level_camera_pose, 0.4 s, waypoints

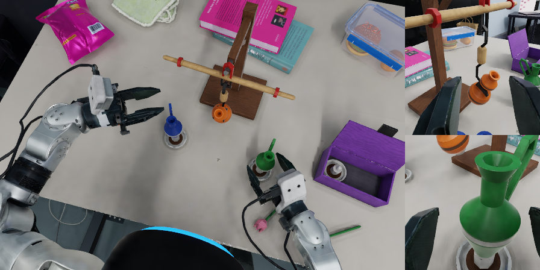R 136 621 180, -41 19 89, 91 2 41, 65. L -87 492 265, 97 -1 25, 25 1 -97, 34. Camera 693, 0 93 37, 100 0 0
R534655295459519589591502541065 L478623316597499525525501403034

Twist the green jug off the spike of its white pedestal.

R534656296460520589591502541028
